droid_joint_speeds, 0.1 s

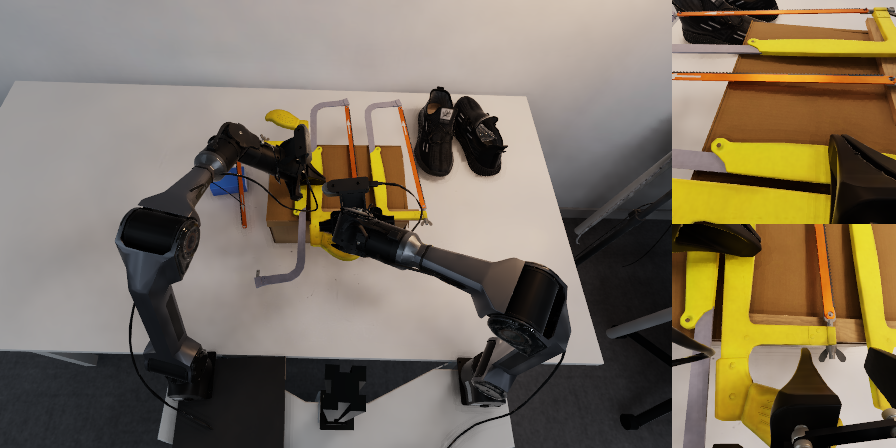R joints 62 94 -76 -35 65 68, 282 -38 166, 54 -10 -84, 5 -99 14, 49. L joints -16 110 -84 -54 60 97, 393 47 149, 9 -74 -66, -99 -12 0, 0. Camera -105 16 886, 46 -1 -89, 2 -100 2

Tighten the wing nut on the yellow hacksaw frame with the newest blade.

[-0.04, 0.15, -0.13, 0.11, 0.15, -0.13, 0.51, 0.00, 0.00, 0.00, 0.00, 0.00, 0.00, 1.00]
